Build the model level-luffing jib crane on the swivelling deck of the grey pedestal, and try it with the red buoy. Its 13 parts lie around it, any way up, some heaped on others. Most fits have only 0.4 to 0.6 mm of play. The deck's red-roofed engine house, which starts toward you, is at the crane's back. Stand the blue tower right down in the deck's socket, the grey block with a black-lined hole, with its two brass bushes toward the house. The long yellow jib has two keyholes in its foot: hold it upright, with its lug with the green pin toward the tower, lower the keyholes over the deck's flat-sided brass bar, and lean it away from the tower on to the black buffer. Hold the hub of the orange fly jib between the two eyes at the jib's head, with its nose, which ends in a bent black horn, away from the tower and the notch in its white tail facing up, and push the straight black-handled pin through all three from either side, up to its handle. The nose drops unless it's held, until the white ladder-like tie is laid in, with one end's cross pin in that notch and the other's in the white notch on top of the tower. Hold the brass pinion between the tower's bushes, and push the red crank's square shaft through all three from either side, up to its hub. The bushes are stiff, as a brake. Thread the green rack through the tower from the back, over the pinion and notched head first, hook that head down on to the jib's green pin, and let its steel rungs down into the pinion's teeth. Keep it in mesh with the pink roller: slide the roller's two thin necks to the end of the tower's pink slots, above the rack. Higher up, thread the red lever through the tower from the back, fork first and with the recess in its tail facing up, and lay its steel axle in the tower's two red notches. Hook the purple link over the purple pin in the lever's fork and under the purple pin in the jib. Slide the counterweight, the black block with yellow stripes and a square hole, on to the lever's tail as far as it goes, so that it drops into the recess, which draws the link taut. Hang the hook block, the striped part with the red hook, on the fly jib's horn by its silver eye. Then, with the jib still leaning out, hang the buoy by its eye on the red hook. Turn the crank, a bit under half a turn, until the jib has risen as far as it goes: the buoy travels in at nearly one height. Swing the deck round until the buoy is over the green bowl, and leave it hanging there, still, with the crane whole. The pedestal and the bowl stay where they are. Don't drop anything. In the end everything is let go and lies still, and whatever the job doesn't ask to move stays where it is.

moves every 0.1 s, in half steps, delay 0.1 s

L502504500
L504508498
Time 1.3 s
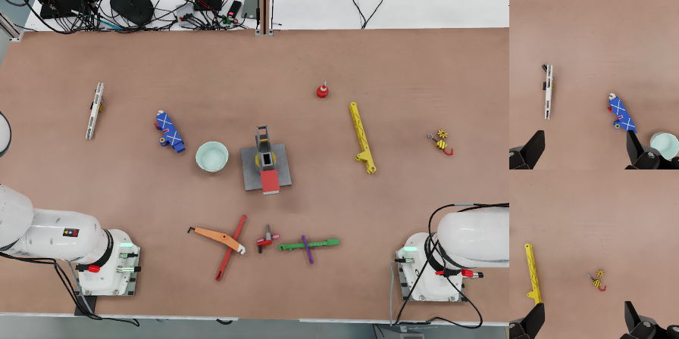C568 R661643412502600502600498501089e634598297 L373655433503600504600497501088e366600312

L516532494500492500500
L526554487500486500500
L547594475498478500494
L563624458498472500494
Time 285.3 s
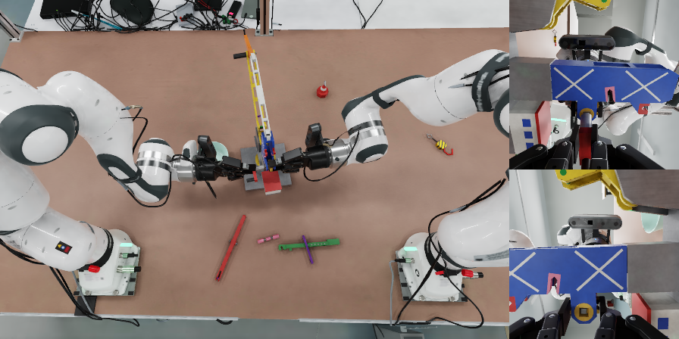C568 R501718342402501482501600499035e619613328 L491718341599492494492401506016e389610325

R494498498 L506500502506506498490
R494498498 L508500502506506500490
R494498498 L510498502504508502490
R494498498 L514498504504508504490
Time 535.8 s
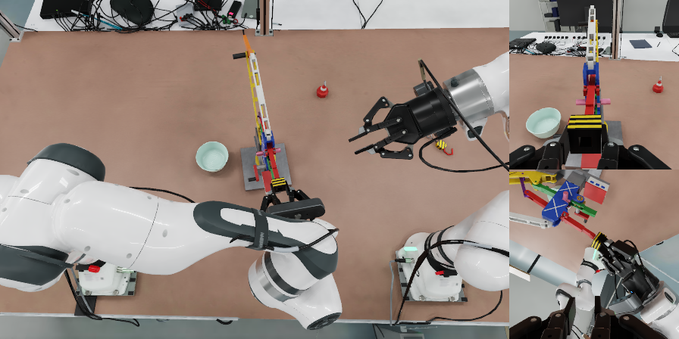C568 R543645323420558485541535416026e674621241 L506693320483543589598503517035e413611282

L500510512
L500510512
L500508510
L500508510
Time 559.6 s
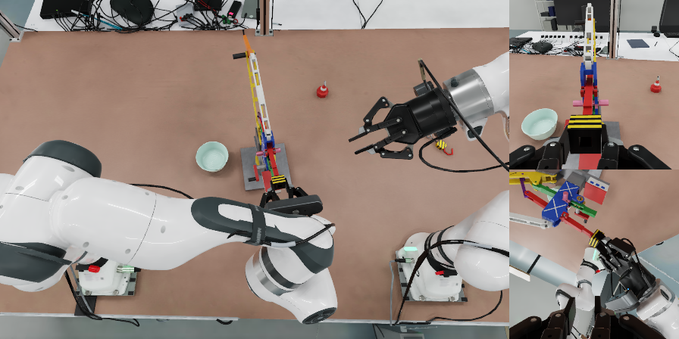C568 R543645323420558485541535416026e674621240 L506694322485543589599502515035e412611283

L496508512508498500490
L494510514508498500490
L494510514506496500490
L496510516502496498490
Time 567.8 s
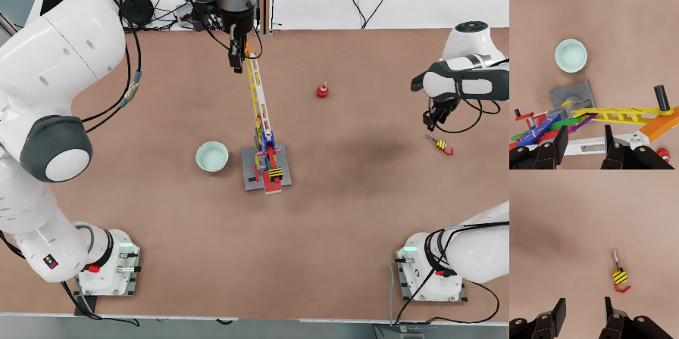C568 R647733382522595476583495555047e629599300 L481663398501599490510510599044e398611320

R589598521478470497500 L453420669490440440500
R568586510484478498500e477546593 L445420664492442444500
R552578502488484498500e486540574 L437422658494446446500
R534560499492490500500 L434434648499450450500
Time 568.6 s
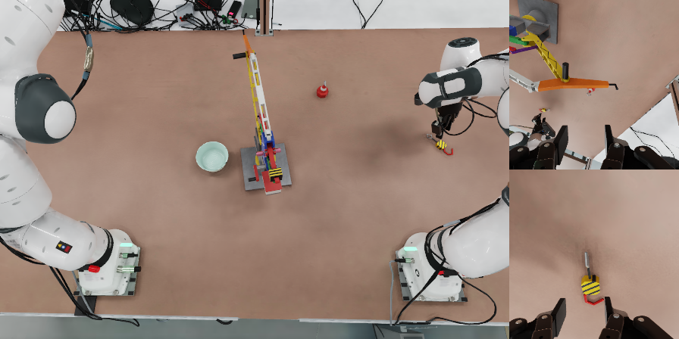C568 R661749384527591470574500567047e624607319 L460644445558582501465523591044e383612332

R512520502496494500500 L462494553503478478500
R512520502496494500500 L475494529504486486500
R512520502496494500500 L482492511504492492500
R512518502496494500500 L490490498502498494500
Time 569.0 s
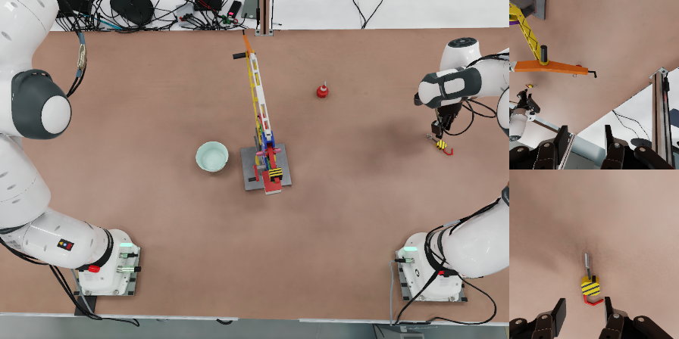C568 R661750384528591470574500568047e623607319 L455644454565575510456527586044e381612333

R508516502 L494488492
R504510502 L494490492
R500504502 L492490492
L492490492
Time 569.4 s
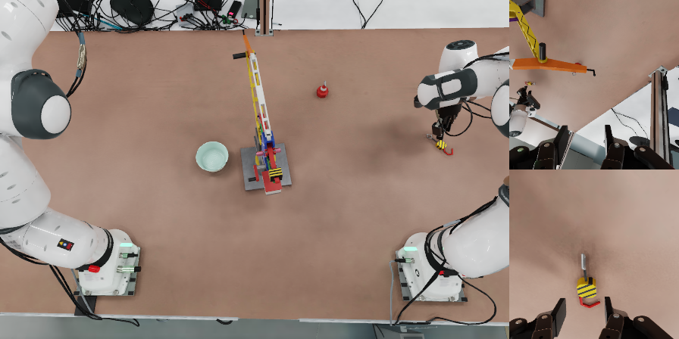C568 R663752384529591469572501569047e623609321 L455644455566575510456527586044e380612333

R496496500 L492492492
R496494498 L492496492
R498496498 L496498494
R498496496
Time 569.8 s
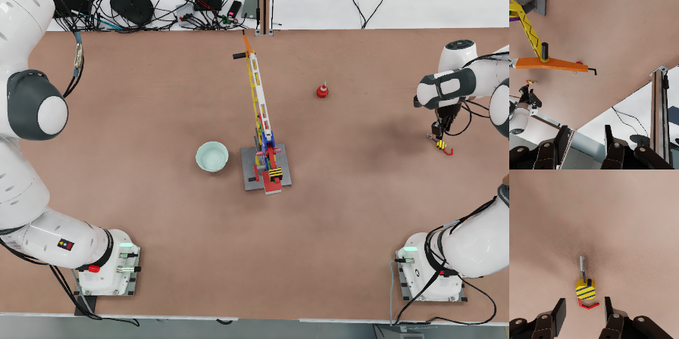C568 R663752385529591469572501569047e623609322 L454642454567574510456527586044e380611332

R498496496
R498496496 L502502504
R498496496 L504502504
R498496496 L504500504
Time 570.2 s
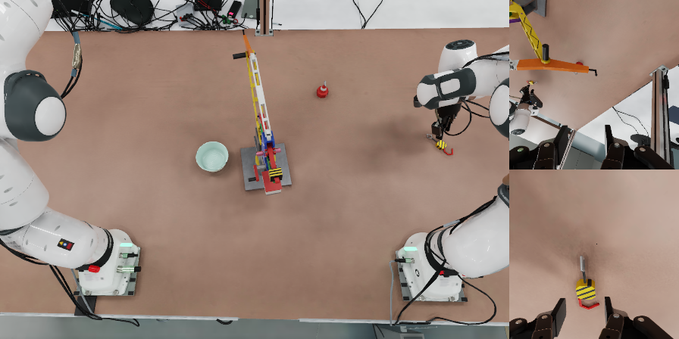C568 R663752385529591469572501569047e623609322 L454642454567574510457527586044e379610331

R498496496 L504500504
R498496496 L504500504
R498496496 L504500502
R498496496 L504500502
R498496496 L504500502
R498496496 L504500502
R498496496 L504500502
R498498494 L502500502
R500500494
R500500494
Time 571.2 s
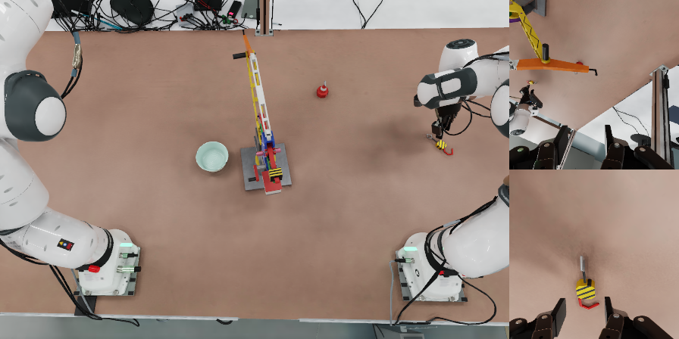C568 R663752385528591470572501569047e623609321 L454642453567574510457527586044e380610331

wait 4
R502502498
R502506496
R506518492500496498505
R510528488500494498505
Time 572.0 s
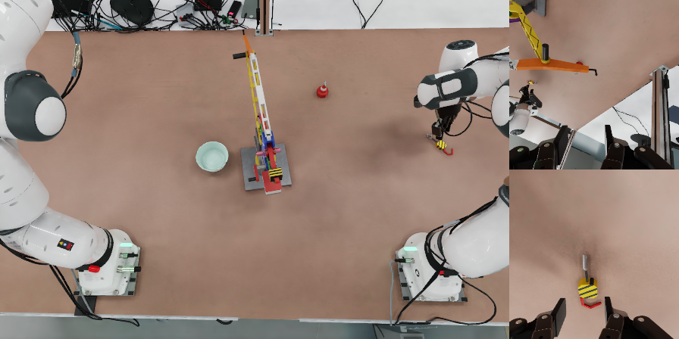C568 R663752384528591469572501569047e623608321 L454643454567574510457527586044e380610331

R514540488
R518548491
R518542497
R520544501
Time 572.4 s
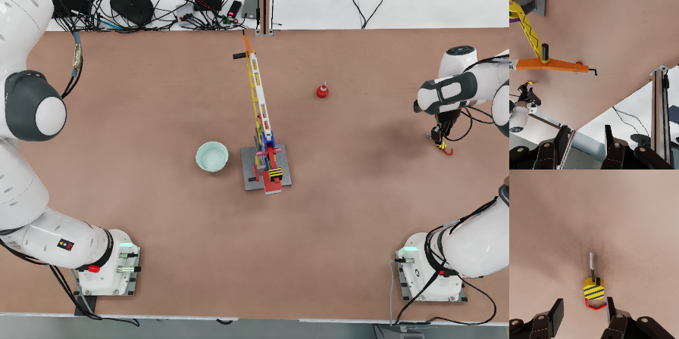C568 R663755380527591469572503570052e623608321 L454643454567574511457527586044e380611331

R520544505
R520544507502496496500
R518542509
R518542509
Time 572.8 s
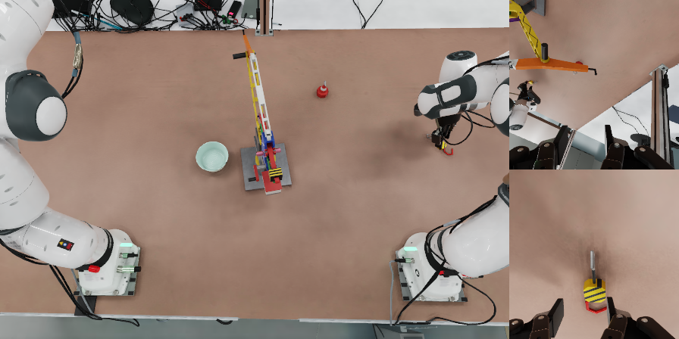C568 R664758379527591469572503570052e623609322 L454642454567574511457527586044e380611331

R516540510
R514538510
R514538510
R514536510
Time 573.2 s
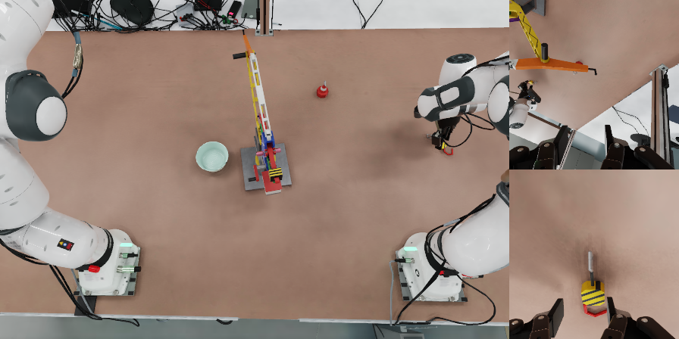C568 R665760378527591469571502570052e623610324 L454642454567574511457527586044e380611331

R512534510
R510532510
R510528512
R508526512
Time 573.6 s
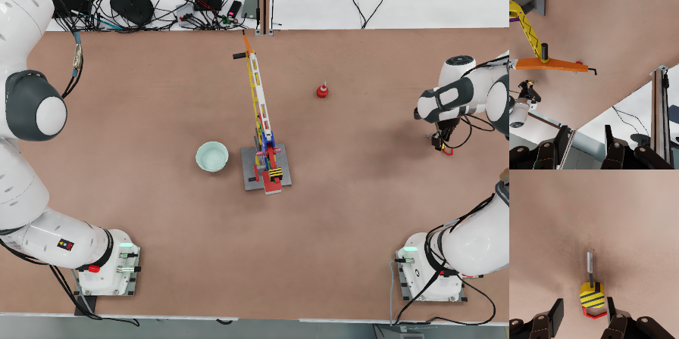C568 R665761378528591469571502570052e623611325 L454642454567574511457527586044e380611331

R508526514
R508526514
R508524510500498498460
R508518508500498498460
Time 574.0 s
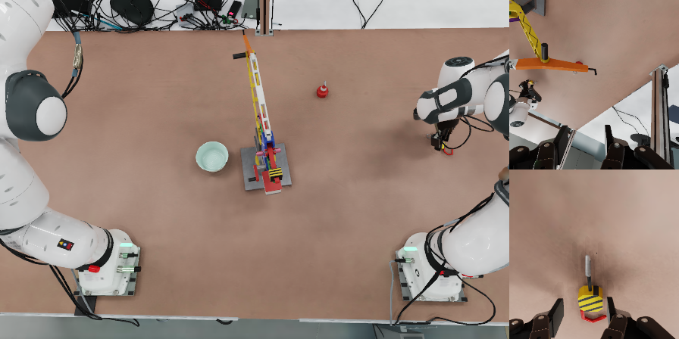C568 R666763378528591470571501571052e623611326 L454642454567574511457527586044e380611331

R506508508500500498460
R502500510500500498465
R500498508500500500471
R500498506500500500471
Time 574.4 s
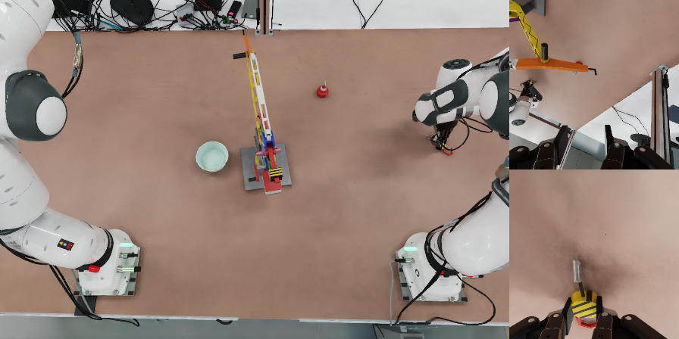C568 R666765379529591470570501571029e622613327 L454642454567574511457527586044e380611331

R500498504500500500471
hold
hold
hold
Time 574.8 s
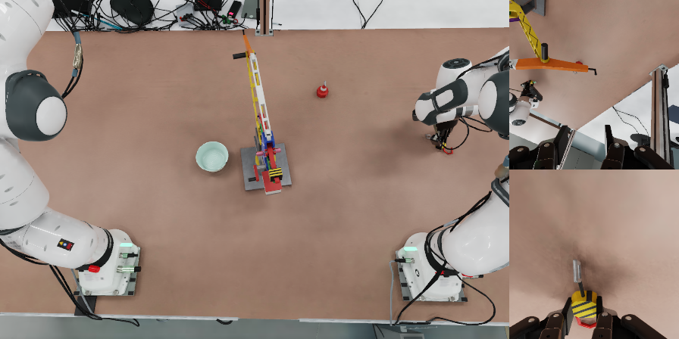C568 R667765379529591470570501571029e622613328 L454643454567574511457527586044e380611331

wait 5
R500496498
R500494498
R500482498
R498470498
R496446502
R492422504
R477410523504496506490
R461406539508490508490
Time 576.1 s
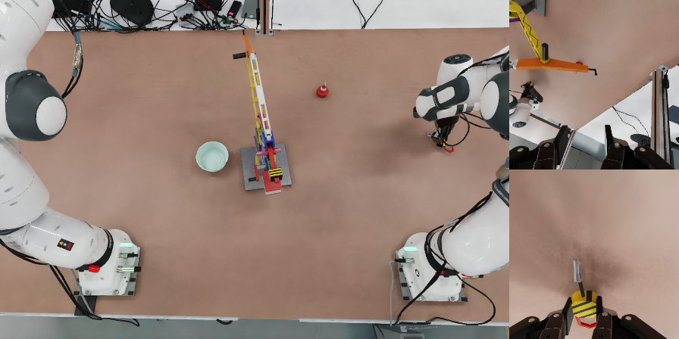C568 R666761381529591469571502571029e622612326 L454643454567574510457527586044e380611331

R434420566512484516490
R409436587515480520490
R381450604517476524490
R367456614517474526490
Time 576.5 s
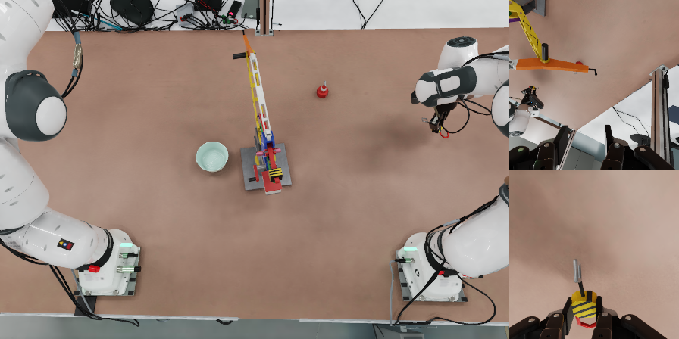C568 R657751392524594477565502576029e623608321 L454643454567574510457527586044e380611331

R357458616517472526490
R355458616519472527490
R355458612519472527490
R355460610519470525490
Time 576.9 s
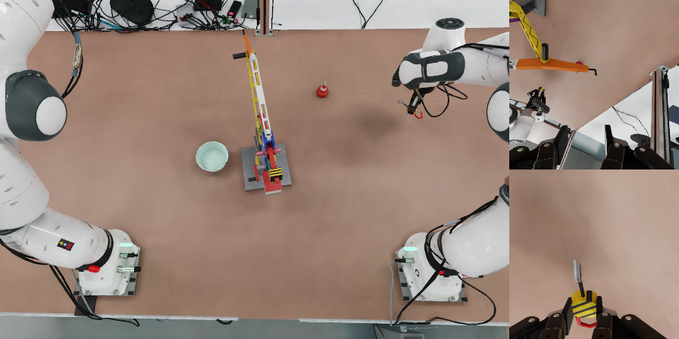C568 R634745410511599489553503585029e620609321 L454643454567574510457527586044e380611331

R353462606519470525490
R351462604521472525490
R347460601521472527490
R347456599523472527490
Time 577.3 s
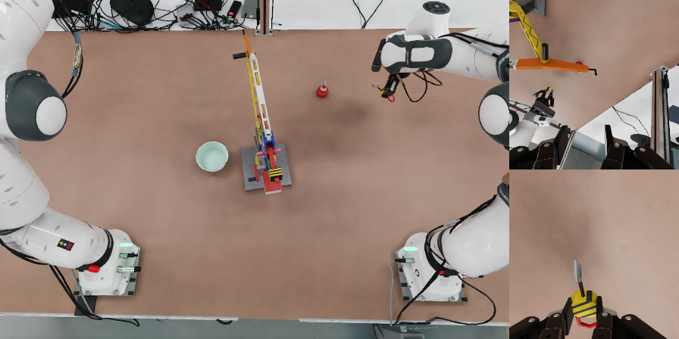C568 R609739424497600499538502592029e617610323 L454643454567574510457527586044e380611331

R345454593523472527490
R343450589523474529490
R338448583523474529490
R336448581523474529490
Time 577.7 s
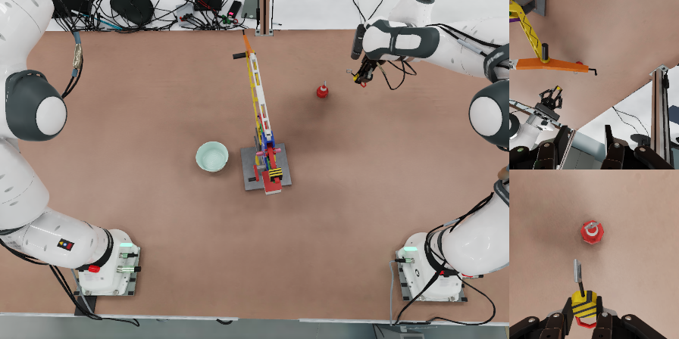C568 R583731435481598507524497597029e615613326 L454643454567574510457527586044e380611331

R334446575525474531490e493532538
R330446573525476531490e493536540
R330442569525476533490
R330440567523476535490
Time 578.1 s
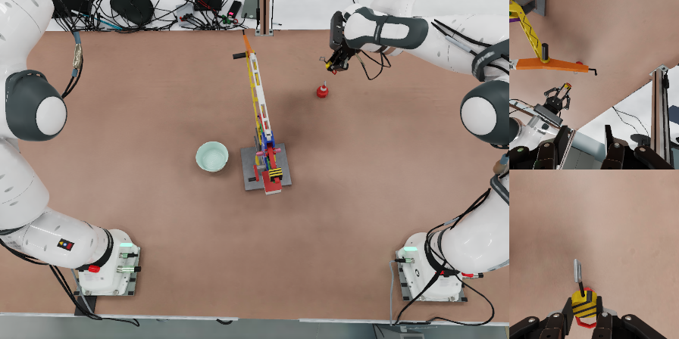C568 R556723444463592514511490599029e613617330 L454643454567574510457527586044e380611331

R328438563525478537490
R324438563525480537490
R322438561525482541490
R320438559525482543490
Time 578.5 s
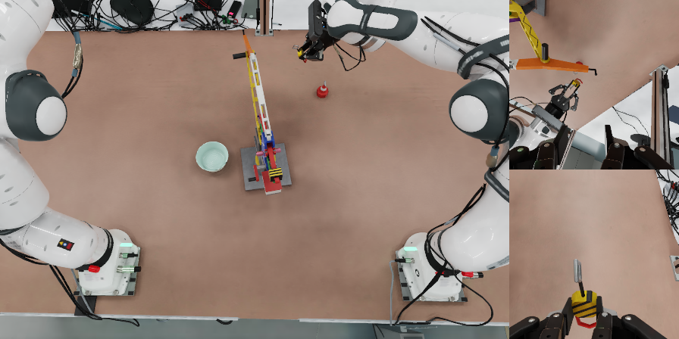C568 R529714450444581517501480598029e610623335 L454643454567574510457527586044e380611331

R324436563527486547490
R330434565527488549490
R346434567526494551490
R358434568526496551490
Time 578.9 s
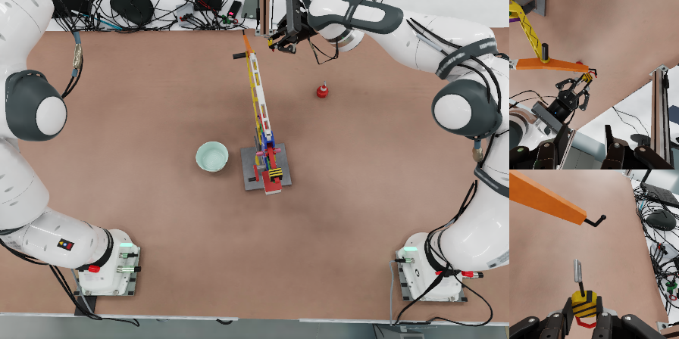C568 R502705455426564520497468595029e606632342 L454643454567574510457527586044e380611331

R386438565521502549490
R406442563519504545490
R436458554517506538490
R455470543515508532490
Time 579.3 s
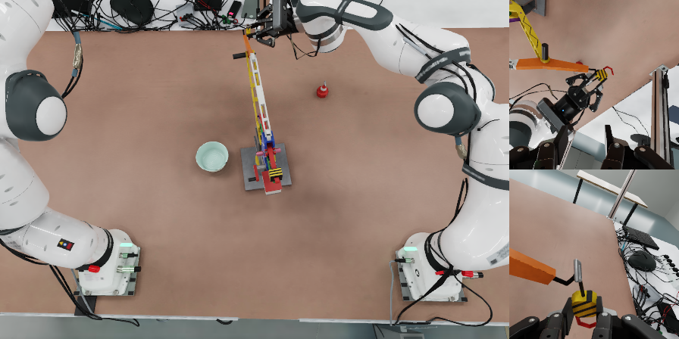C568 R485697461413543523504459591029e602645348 L454643454567574510457527586044e380611331

R473486531513508522490
R484496516510506514490
R490496508506504508490
R492492504504504504490
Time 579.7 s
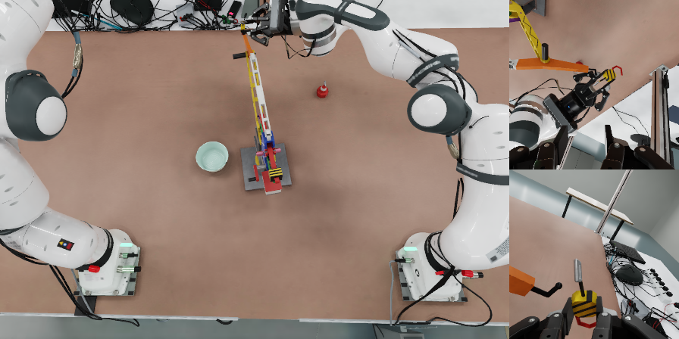C568 R481697465409533527510454588029e601652351 L454643454567574510457527586044e380611331

R494486504
R494484504
R494486502
R494488502
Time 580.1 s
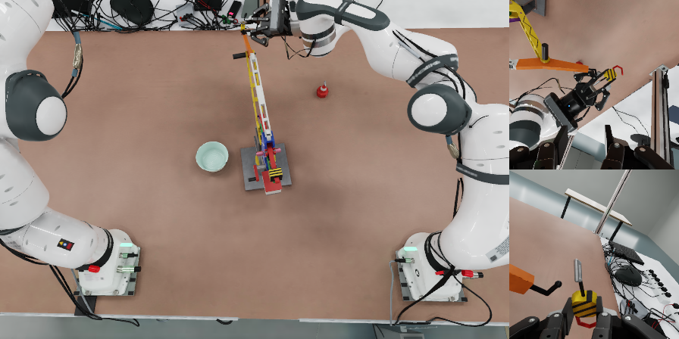C568 R481697465409532528511454588029e601653351 L454643454567574510457527586044e380611331

R494490500
R496494500
hold
hold
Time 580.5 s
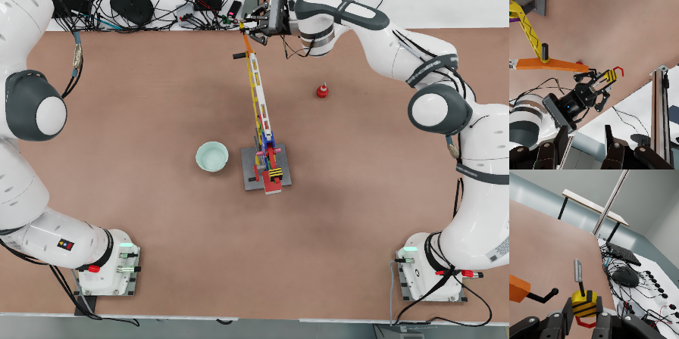C568 R480696465409531529512453588029e601653351 L454643454567574510457527586044e380611331

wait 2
R500504498
R500508498
R502516492496498500490
R502526488494498498490
R502528486492498498490
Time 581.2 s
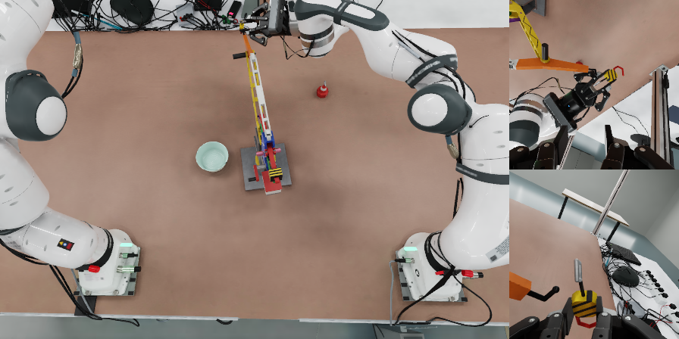C568 R480697465409531529512453588029e601653351 L454643454567574510457527586044e380611331

R501530482492496498490
R501526482494496498490
R501520480494496498490
R503516482
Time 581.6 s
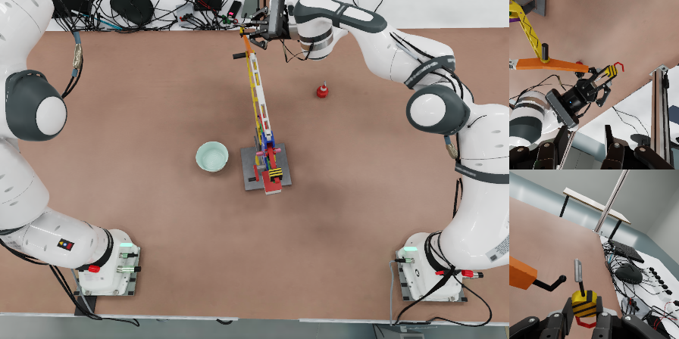C568 R480701464410532528512455589029e601654352 L454643454567574510457527586044e380611331

R503514482
R503514482
R503516482
R505516482
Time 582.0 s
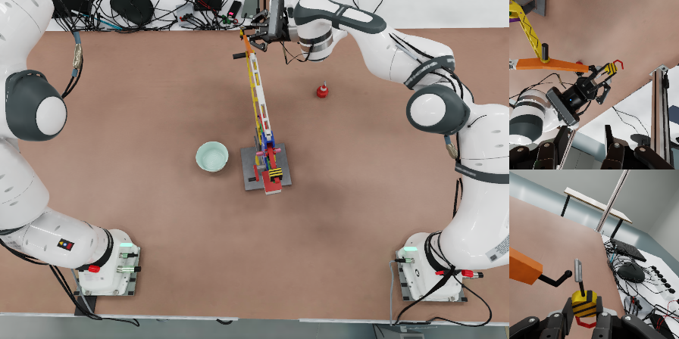C568 R480702464410532528511456589029e601654352 L454643454567574510457527586044e380611331

R505518482
R505518482
R505516482
R504514484
